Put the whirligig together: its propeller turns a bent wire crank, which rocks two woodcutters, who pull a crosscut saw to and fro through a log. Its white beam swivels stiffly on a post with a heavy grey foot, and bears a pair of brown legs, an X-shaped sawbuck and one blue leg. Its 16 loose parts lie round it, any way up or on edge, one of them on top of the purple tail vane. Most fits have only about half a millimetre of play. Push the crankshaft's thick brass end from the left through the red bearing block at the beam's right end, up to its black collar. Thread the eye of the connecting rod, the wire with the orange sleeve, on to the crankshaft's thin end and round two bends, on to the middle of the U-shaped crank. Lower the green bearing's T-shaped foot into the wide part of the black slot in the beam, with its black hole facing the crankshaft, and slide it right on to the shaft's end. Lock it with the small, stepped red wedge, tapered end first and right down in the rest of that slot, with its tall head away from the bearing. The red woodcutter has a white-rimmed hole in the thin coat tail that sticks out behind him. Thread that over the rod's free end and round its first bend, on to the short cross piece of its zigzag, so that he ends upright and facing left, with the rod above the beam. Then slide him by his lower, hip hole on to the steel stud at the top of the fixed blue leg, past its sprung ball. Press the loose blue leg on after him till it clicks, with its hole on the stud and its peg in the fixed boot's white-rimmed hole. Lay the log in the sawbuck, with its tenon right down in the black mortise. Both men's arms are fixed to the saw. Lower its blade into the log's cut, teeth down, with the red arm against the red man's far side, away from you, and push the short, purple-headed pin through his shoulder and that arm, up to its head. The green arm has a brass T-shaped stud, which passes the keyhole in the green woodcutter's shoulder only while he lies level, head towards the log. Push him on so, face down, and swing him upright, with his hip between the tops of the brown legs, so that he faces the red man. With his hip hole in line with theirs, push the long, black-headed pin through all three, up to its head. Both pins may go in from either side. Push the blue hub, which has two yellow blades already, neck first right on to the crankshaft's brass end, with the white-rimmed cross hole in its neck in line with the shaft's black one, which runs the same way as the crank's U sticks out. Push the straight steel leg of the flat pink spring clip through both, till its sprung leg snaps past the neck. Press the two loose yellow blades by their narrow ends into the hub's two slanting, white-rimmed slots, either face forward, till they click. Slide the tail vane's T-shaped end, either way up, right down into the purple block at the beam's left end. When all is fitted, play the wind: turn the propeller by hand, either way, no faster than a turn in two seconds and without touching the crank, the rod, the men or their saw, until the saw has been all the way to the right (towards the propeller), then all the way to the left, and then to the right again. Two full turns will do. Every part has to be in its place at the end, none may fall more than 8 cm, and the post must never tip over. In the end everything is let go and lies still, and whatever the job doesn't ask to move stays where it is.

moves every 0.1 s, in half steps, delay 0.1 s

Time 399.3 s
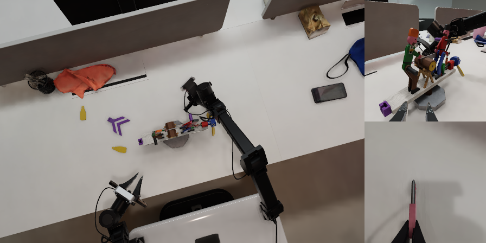C581 R504824339454574548568496573005 L458786245555503584584496446019

R491396516549470481495 L569516572496516505500
R489374516559466477495 L589526575495518509500
R492370514560466473495 L597534574497518510500
R495390509553470474495 L596538559497514510500
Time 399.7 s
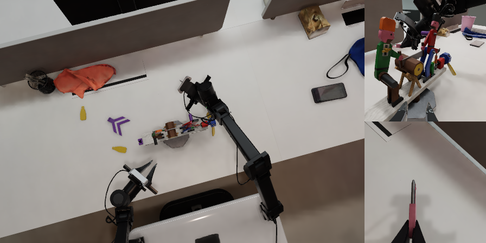C581 R502803341452563561551464578005 L474792259565510575576495435019

R498404506547476474495 L589538546500512508500
R501410504545480475495 L564524531502508507500
R502410501542482477495 L544516521503506505500
R511402491549478466495 L521502512
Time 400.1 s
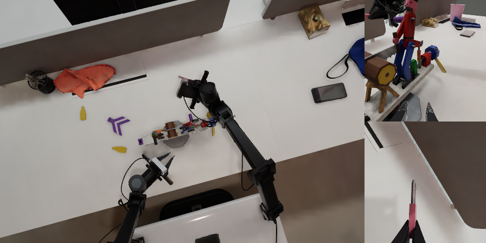C581 R503786341451554569531437571005 L488799265570515570571497430019

R522396481554476455495 L507498506
R534406470555474445495 L499494502
R541422464551474438495 L499494502
R545444459549476431495 L499496502
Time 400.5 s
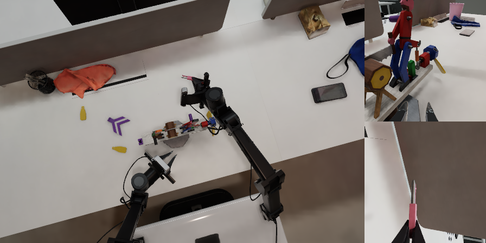C581 R509768336454544577498413549005 L489800265570515570571497430019

R546454455546476428495 L499496502
R547466453542476425495 L499496502
R549470452540476424495
R548492447535474423495
